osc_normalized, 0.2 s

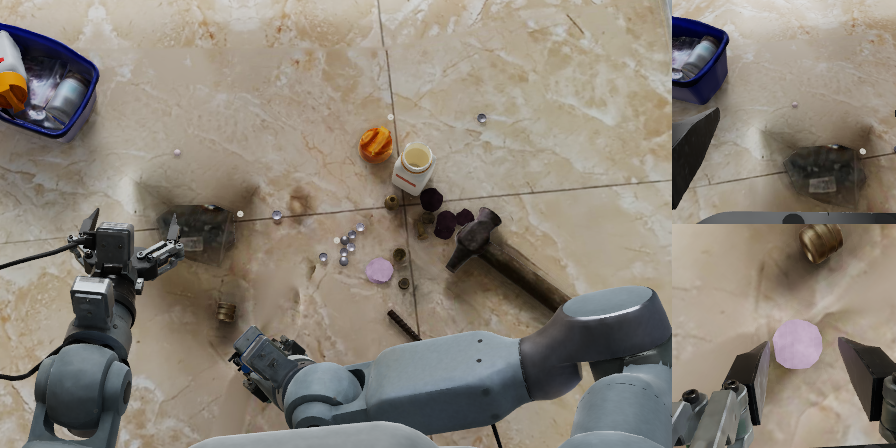R 240 82 60, 31 30 -90, 70 -71 0, 45. L 431 216 246, 82 -12 -56, -16 -99 -3, 101. Camera 96 -18 1447, 24 -2 -97, -10 -99 0

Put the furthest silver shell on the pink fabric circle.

[0.106, -0.161, 0.009, 0.004, -0.010, -0.094, 0.21, 0.000, 0.000, 0.000, 0.000, 0.000, 0.000, -1.00]
